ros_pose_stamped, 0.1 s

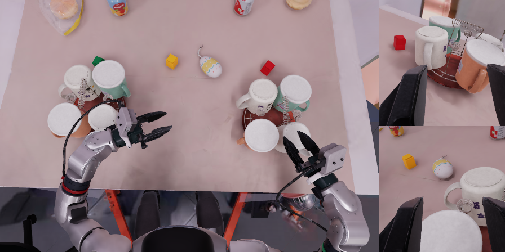R 263 -276 252, 89 38 -24, 36 -92 -15, 39. L 317 38 227, 35 -94 -3, -91 -35 23, 39. Camera 137 -5 853, 26 -3 -97, -2 -100 2
right_pose: {position: {x: 0.2626, y: -0.2764, z: 0.2518}, orientation: {x: -0.780, y: -0.099, z: -0.595, w: 0.169}}
right_gripper: {position: 0.0394}
left_pose: {position: {x: 0.3165, y: 0.0379, z: 0.2270}, orientation: {x: 0.632, y: -0.337, z: 0.523, w: 0.462}}
left_gripper: {position: 0.0390}

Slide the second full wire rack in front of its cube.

finished: true
